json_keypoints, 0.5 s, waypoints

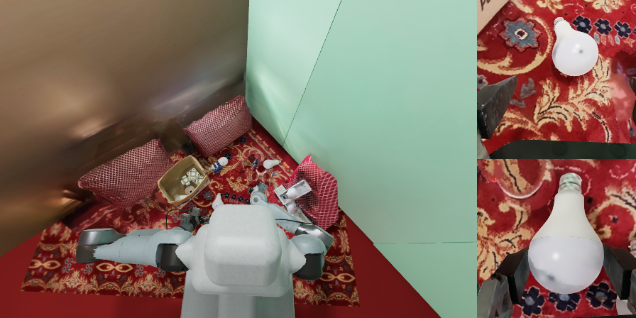R 383 -89 73, 40 1 -92, -43 -88 -19, 60. L 219 224 153, 56 -34 -75, -25 -94 24, 100. Camera 22 9 1464, 40 2 -92, 4 -100 0
{"right": {"points": [334.9, -90.1, 183.0, 400.2, -53.8, 80.9, 366.1, -124.9, 65.3]}, "left": {"points": [151.8, 265.1, 243.2, 204.5, 167.8, 167.3, 234.0, 280.6, 138.2]}}

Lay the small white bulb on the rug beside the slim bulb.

{"right": {"points": [278.9, -71.1, 172.5, 327.8, -37.4, 66.3, 322.2, -75.4, 58.9]}, "left": {"points": [151.8, 265.0, 243.1, 204.5, 167.3, 167.4, 234.2, 281.2, 138.2]}}
